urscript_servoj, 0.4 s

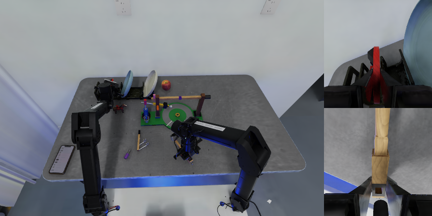R joints 42 104 72 -67 -3 10, 207 -104 44, -17 -7 -98, 52 -85 -3, 20. L joints 3 132 94 19 -6 26, 658 343 124, 94 13 -32, -2 -90 -43, 10. Camera -106 49 832, 63 -3 -78, -4 -100 1
servoj([0.7327, 1.8179, 1.2617, -1.1646, -0.0489, 0.1757]) # right
rq_move(199) # right
servoj([0.0482, 2.2953, 1.6476, 0.3370, -0.1002, 0.4543]) # left
rq_move(227) # left

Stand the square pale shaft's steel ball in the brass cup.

servoj([0.6992, 1.6922, 1.1522, -1.0119, -0.0808, 0.0608]) # right
rq_move(255) # right
servoj([0.0307, 2.0981, 1.4572, 0.3479, -0.1196, 0.4516]) # left
rq_move(255) # left
